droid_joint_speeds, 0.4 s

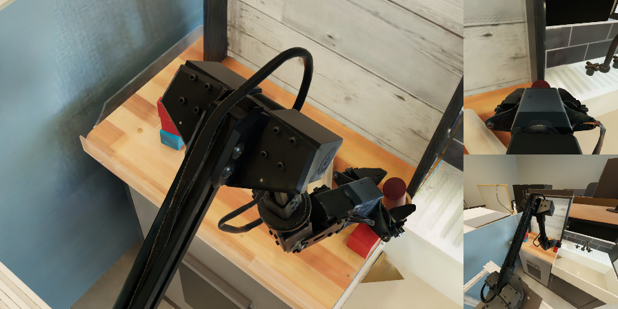R joints 0 42 35 21 -57 -3, 399 -55 41, 87 -32 -37, -34 -94 0, 47. Camera 9 -132 657, 43 35 -83, 64 -77 0

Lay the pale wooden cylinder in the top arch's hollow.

[0.04, -0.26, 0.28, -0.02, 0.09, -0.02, 0.15]
